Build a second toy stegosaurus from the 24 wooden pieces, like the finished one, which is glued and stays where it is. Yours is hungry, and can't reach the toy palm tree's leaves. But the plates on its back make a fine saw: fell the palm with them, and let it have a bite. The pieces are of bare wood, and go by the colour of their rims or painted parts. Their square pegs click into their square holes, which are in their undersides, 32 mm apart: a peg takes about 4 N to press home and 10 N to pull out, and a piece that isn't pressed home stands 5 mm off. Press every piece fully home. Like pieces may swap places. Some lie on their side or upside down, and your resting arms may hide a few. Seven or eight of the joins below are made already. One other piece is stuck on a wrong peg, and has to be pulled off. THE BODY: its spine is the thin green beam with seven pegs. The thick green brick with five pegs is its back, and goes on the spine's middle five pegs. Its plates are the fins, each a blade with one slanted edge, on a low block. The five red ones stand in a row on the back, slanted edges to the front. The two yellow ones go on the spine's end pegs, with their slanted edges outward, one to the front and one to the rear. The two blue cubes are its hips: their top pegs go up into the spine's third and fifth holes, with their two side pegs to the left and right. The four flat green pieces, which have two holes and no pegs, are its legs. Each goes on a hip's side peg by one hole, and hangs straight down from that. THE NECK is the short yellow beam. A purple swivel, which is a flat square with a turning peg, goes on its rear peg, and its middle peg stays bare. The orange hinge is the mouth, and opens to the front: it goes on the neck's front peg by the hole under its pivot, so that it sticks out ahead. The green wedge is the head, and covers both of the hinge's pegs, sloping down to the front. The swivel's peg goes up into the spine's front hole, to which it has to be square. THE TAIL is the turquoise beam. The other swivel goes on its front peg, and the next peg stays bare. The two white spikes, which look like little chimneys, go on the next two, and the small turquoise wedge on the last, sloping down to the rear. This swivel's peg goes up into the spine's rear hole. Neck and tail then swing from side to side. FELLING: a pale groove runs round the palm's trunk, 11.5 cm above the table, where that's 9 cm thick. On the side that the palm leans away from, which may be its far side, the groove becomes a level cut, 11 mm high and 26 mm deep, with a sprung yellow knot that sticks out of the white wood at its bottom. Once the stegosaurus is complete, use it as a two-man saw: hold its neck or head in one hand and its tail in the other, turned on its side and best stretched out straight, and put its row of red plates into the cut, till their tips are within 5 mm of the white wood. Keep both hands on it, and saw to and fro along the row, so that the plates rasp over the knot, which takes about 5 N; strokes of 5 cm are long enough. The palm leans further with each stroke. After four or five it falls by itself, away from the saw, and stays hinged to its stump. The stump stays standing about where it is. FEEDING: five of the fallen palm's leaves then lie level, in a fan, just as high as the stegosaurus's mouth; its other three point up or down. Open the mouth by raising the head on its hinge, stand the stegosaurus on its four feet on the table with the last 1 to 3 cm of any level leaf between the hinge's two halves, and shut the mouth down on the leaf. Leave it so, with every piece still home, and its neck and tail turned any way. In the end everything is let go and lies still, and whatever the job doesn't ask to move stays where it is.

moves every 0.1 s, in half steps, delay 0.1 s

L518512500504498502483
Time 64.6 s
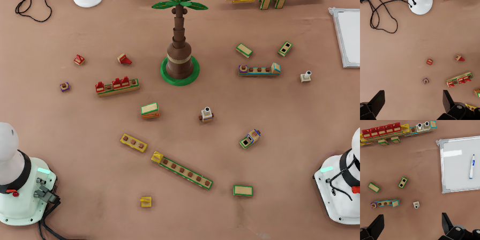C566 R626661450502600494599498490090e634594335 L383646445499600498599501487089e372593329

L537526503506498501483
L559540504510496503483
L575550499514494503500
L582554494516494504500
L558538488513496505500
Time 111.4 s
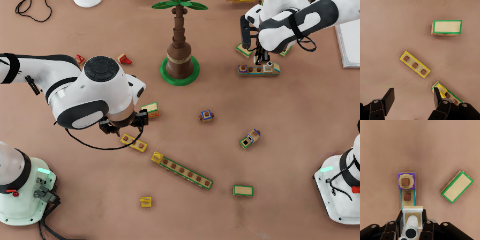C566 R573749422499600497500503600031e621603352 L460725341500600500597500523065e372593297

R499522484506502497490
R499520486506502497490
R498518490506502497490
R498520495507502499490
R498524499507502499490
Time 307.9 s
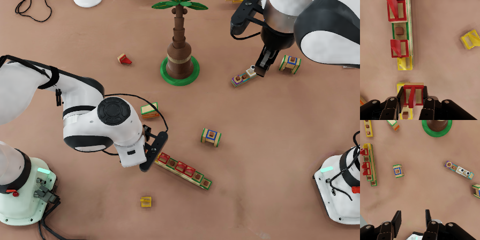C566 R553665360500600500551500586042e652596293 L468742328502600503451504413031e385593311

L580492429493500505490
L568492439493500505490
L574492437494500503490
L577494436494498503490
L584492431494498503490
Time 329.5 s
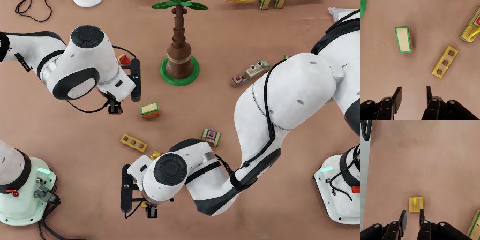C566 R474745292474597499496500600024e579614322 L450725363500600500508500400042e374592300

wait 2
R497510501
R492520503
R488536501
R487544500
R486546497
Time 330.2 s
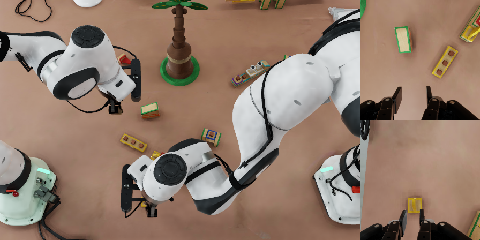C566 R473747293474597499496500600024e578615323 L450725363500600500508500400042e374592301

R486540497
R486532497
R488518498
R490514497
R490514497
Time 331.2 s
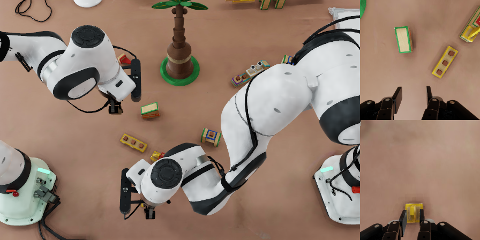C566 R471756292474597498496500600024e573621322 L450725363500600500508500400042e374592301

R496504500
R496502500
hold
hold
hold
R498502499502500501475
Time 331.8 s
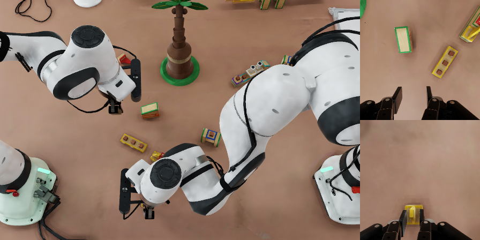C566 R471757293474597498496500600024e572622322 L450725363500600500508500400042e374592301

R500502500503500499475
R501502498501500498476
R501500498500498500492
R502500501500500500494
R502500501500500500494
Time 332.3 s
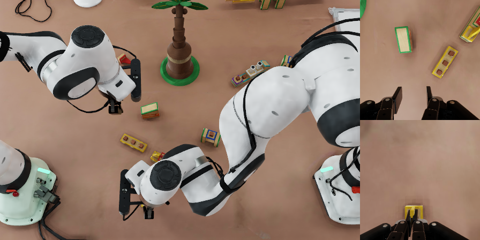C566 R470757292474597499495500600006e573621322 L450725363500600500508500400042e374592301

R502500501500500500494
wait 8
R502488501
R502476501
R505442503501502498494
R510408503501506498494
R540380510499514497494
R570362517500522496494
R612370523500526496494
R609406521501518494494
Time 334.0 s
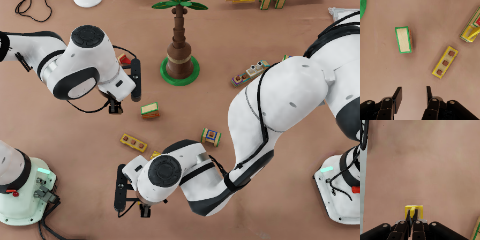C566 R471741293472596500503501600006e580614321 L450725363500600500508500400042e374592301

R627420524501520494494
R629438525501520494494
R631444526501520494494
R628446527502520496494
R626448528502520496494
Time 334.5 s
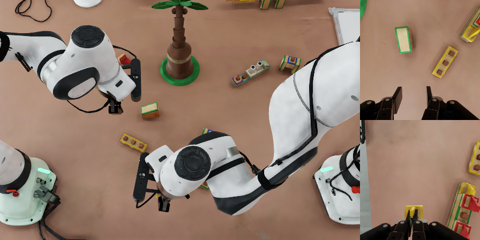C566 R487732296474597502512501599006e595602319 L450725363500600500508500400042e374592301

R626452528503520499494
R623456529503520499494
R624462531502518501494
R623466533504518502494
R622468535504516502494
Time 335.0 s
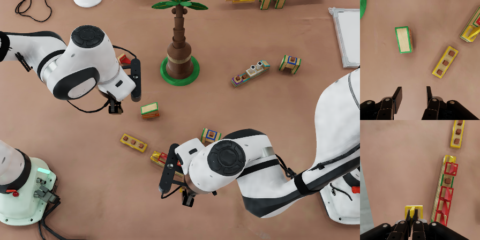C566 R505727299477597505525501597006e612595312 L450725363500600500508500400042e374592301

R614490537504518505494
R607512536504518505494
R592524531503516504494
R562548524501518503494
R531560519501518503494
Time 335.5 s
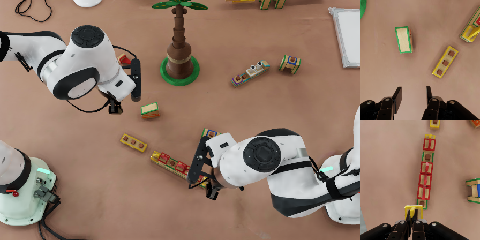C566 R523730304477597509535500594006e624592308 L450725363500600500508500400042e374592301

R509566516503516504494
R499564511499512502494
R495564502494510499494
R492556498492508498494
R488546496494506499494
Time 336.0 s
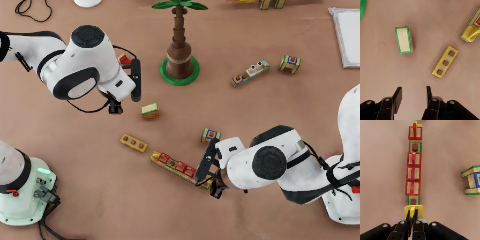C566 R525739307476596513542498591006e618593311 L450725363500600500508500400042e374592301

R488536493496506500494
R488530496496504498494
R489526499
R491522500498504499494
R493520501
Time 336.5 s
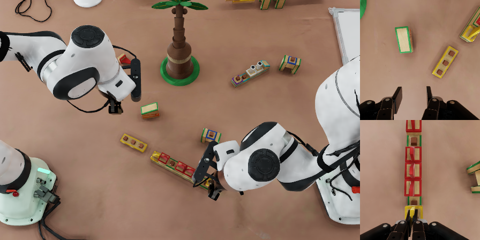C566 R524745306476596512545500590006e609596318 L450725363500600500508500400042e374592301

R495522497
R495516497
R496512495
R495506497
R495504497
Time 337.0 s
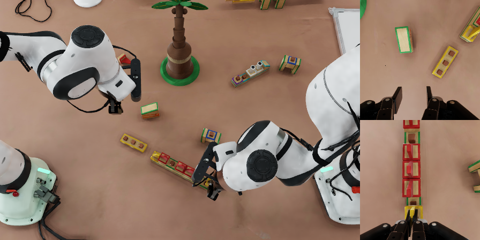C566 R524748306477597512546500589006e606597321 L450725363500600500508500400042e374592301

R495502497
R496502498
R496502498
hold
hold
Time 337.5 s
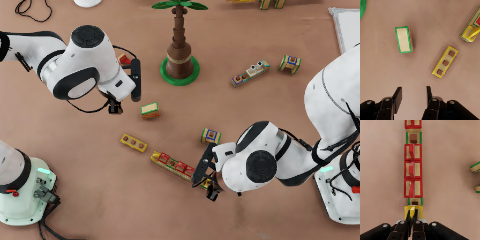C566 R524748306476596512546500589006e605597321 L450725363500600500508500400042e374592301

hold
hold
hold
hold
hold
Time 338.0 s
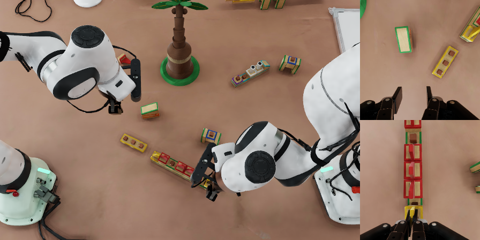C566 R523748306477597512546500589006e605598321 L450725363500600500508500400042e374592301

R496500503
R493500505
R487500507
R485502508
R488506505
R491508504
R495506502
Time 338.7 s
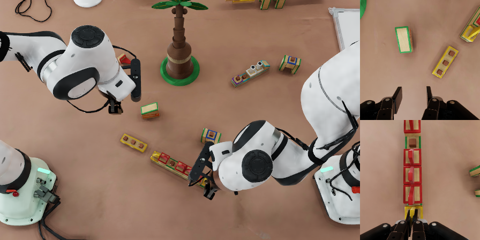C566 R522748307477596513546500589006e604598322 L450725363500600500508500400042e374592301

R497504501
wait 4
R497500501
R495500502
R495502502
R495502502
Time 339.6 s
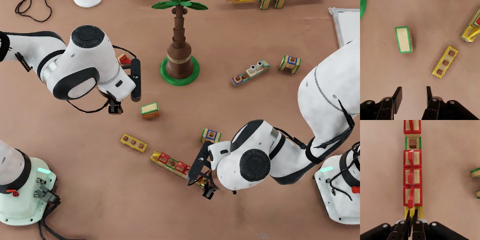C566 R521749308477596512546500589006e603598323 L450725363500600500508500400042e374592301

R497504501
R497504501
R500506500
R500506500
R500504500
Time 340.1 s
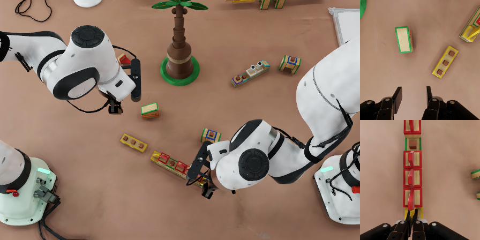C566 R520749308477597512546500589006e602599323 L450725363500600500508500400042e374592301

R498504499
R499506497
R499508497
R501508498
R501510498
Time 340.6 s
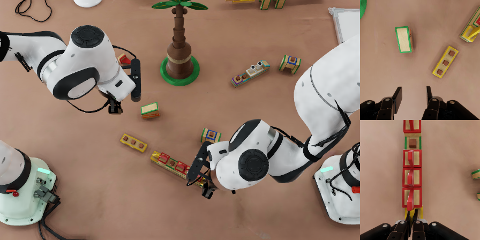C566 R520750308477596512545499589006e601599324 L450725363500600500508501400042e374592300

R502508496
R502508496
R502508496
R502508496
R504508497
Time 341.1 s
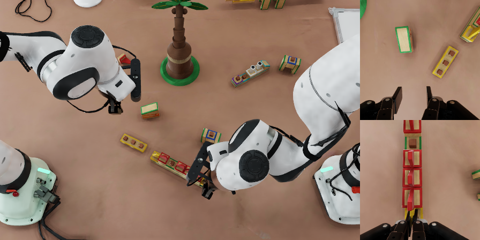C566 R520750308476596513546499589006e601600324 L450725363500600501508501400042e374592300

R503508499
R503506499
hold
R499496497
R500494500
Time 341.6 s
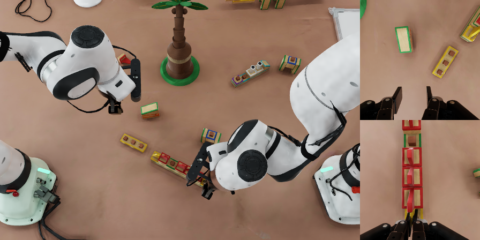C566 R521752308477597512546500589006e600600325 L450725363500600501508501400042e374592300

R500494500
R500494500
R500494500
R500494500
R500494500
R500494500
R504504497
R508516497499500497494
R513522498
R515530497498500495494
R518534496497502494494
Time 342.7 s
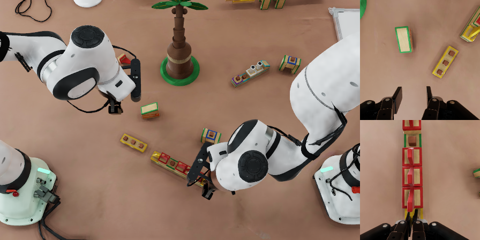C566 R521752308477596512546500589006e600600325 L450725363500600501508501400042e374592300

R521538495497502492494
R521538495496500491494
R521536495497500492494
R515524497498500495494
R508512497
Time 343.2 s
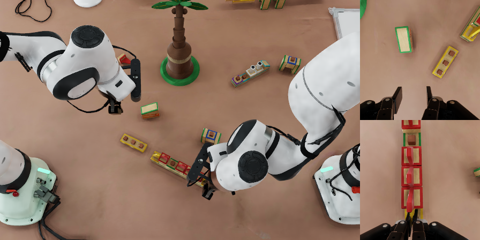C566 R521753308477597512546500589006e599601325 L450725363500600501508501400042e374592300

R501510498498500499494
R496508500500500500494
R496508500
R496508500
R496508500
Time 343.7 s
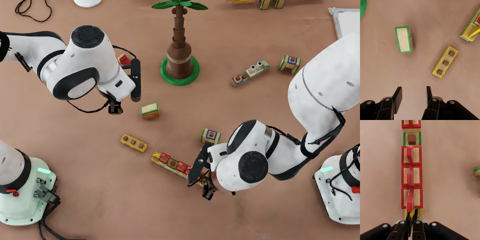C566 R521753308477597512546500589006e599601325 L450725363500600501508501400042e374592300

R496508500
R496508500
R496508500
R496508500
R496508500
R496508500
R496508500
R496508500
R496508500
R496508500
R496504500 L516512508498498504508
R496500500 L535524516498496508508
R496500500500500500514 L557540525497496514508
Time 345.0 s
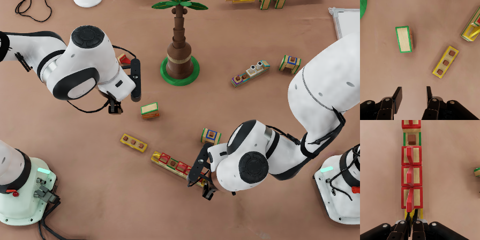C566 R521753308477596513546499589006e599601325 L450725364499600501508501400046e375592302

R496500500500500500511 L583556530492496519500
R496500500500500500511 L602568534487494520500
L591564525483494516500
R500496500 L594566527481494515500
R504488500 L593566529483494516500
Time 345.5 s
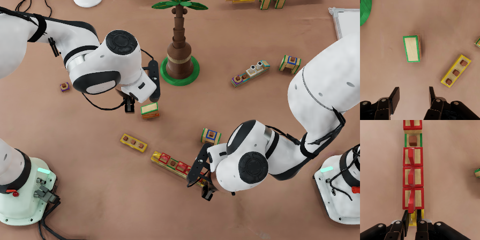C566 R520753307476596513546500589017e599601325 L460732369487599504511505401050e385594320

R505482498 L597566531485492519500
R507482499 L584554522485494515500
R514458496 L584554517486494513500
R520436497 L579554517488494514500
R521436502 L561544514492496511500
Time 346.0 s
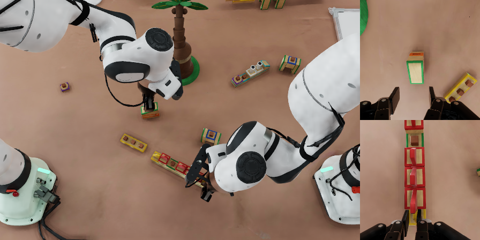C566 R520752306478597511547501588017e600600324 L470739373478598500514503401050e395600339

R528430510505498503500 L547534509492498507500
R534434518508500502500 L531526505492498503500
R534438518506498501500 L520518504495498502500
R533446520508498502500 L515512506
R528454524508498502500 L514510503
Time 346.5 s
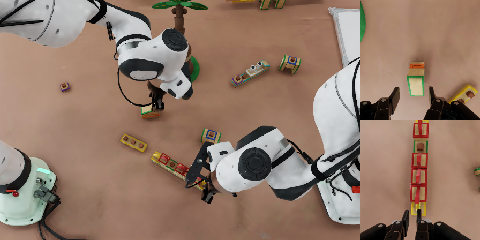C566 R521741303477597509546503589017e610595316 L475742374475597499515502401050e400605346

R527462526509500500500 L515512501
R524468524507500499500 L513512500
R522470518507500499500 L510510498
R521470516507500499500 L506506497
R521470516507500499500 L502500496
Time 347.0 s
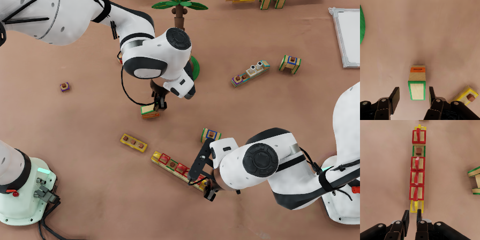C566 R521736304477597509546503589017e617593310 L477744375474597496516500401050e402607349

R520474517507500499500 L499494497
R521480520507500499500 L497492496
R521486520507500499500 L496492498
R521490520 L496494500
R522492518 L494494503
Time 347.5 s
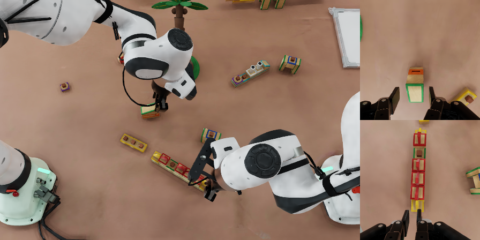C566 R521734304476597510546502589017e620593308 L477744374474597496515500401050e402608349

R520492517 L494494503
R517492516 L494494503
R512492511 L494494503
R506494506 L494494503
L495496502
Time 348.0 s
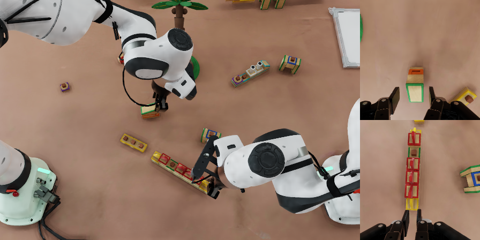C566 R524733306477596513546499589017e623593307 L477744374474597496515500401050e402608349

L493498501
R497504496 L494500499
R497504496 L495502497
R497504496 L496502495
R497504496 L497502496
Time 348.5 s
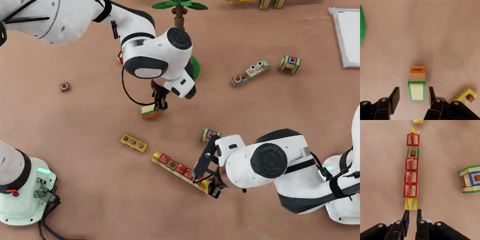C566 R524732306477596513546499589017e624592306 L476743375474597497516501401050e402607349

R497504496
R497504496
R497504496
R497504496 L504500500
R497504496 L504500500
R497504496 L504500500
R497504496
R497504496
R497504496
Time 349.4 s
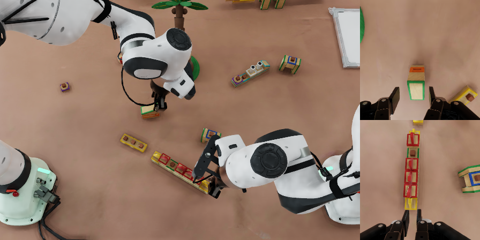C566 R524732306477596513546499589017e624592306 L476743375474597497515501401050e401607348

R496504498
R496502498
R496500500
R496498500
hold
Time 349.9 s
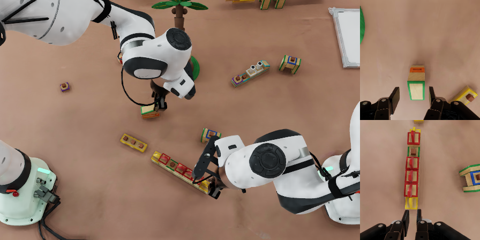C566 R524733306477597513546499589017e623592306 L476743375474597497516501401050e401607348

L499512497
L496524495
L491540495
L490550497
L490554502
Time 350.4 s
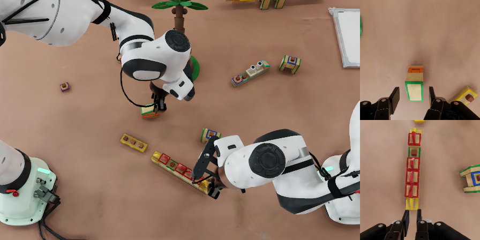C566 R524733306477596513546499589017e623593306 L476745374475597497515501401050e401607349

L494554503
L496550503
L501542503
L501540503
L501538503
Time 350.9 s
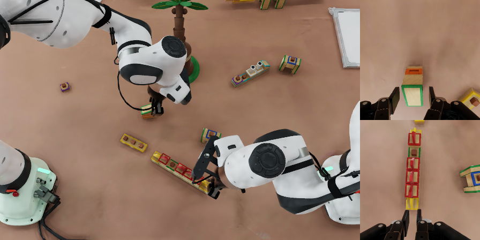C566 R524733306477596513546499589017e623593306 L474750373475597497514500401050e402608350

L500540504
L501536503
L503534504
L503532504
L504528505
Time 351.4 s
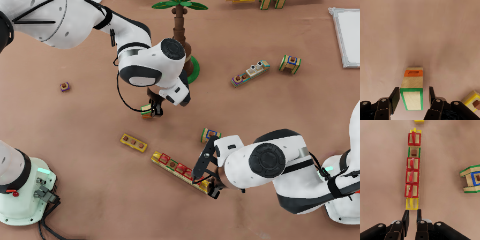C566 R524733306477596513546499589017e623593306 L473753373475597496514500401050e403609352

L505526503
L505524503
L505522503
L505522503
L506520501
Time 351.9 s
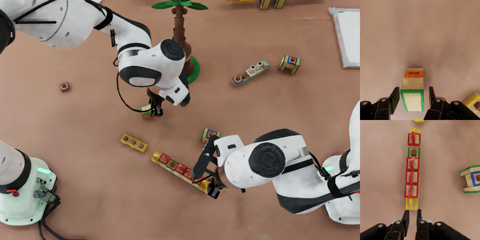C566 R524733306477596513546499589017e623593306 L473754373475597497515500401050e403610352

L506516501
L508508502
L509500505
L506496506
L503494504
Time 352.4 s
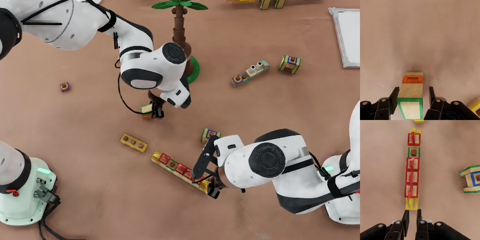C566 R524733306477596513546499589017e623593306 L473757373475597497515500401050e405612353

L497496501
L496496500
L494498499
L494498499
L496498500
L496498498
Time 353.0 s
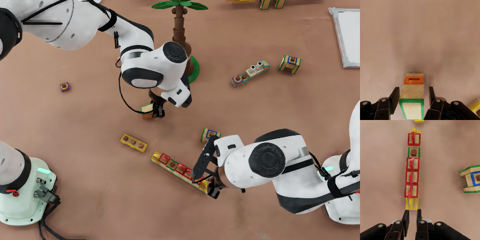C566 R524733306477596513546499589017e623593306 L474756374475597497516501401050e405612354

hold
hold
L498498499498500499460
L500498500498500499460
L500498500498500499460
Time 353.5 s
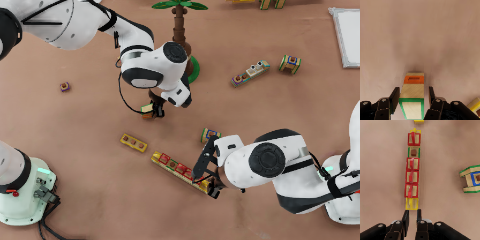C566 R524733306477596513546499589017e623593306 L474756374474597497516501401042e405612354

L500498500498500499465
L500498500498500499468
L500498500498500499468
L498498499498500499468
hold
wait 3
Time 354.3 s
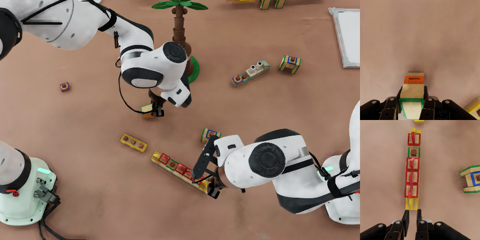C566 R524733306477596513546499589017e623593306 L473756374474597497516501401032e405612354

L501498498
L502498496
L503498495
L503498495
L502498496
L500498496
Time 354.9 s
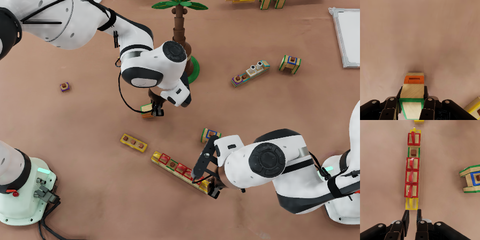C566 R524733306477597513546499589017e623593306 L473756374475597496515500401032e405612354

hold
hold
hold
hold
L500484500
L500472500
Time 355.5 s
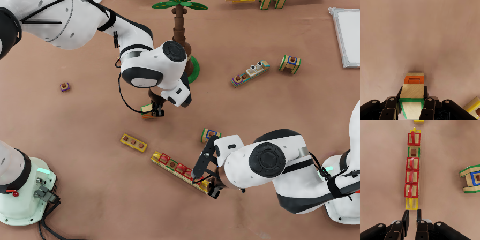C566 R524733306477597513546499589017e623593306 L474756373475597496516500401032e404611353

L490442493502510501490
L479418484502520501490
L458418464504532502490
L439428448504538500490
L431448443506536501490
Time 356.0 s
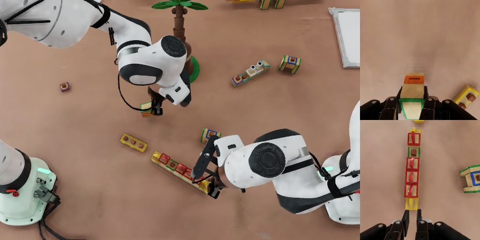C566 R524733306477597513546499589017e623593306 L474747370476597496506497400032e401607348

L422466438506538501490
L421478440507538499490
L429486447505536498490
L428490448505536498490
L431492455505536498490
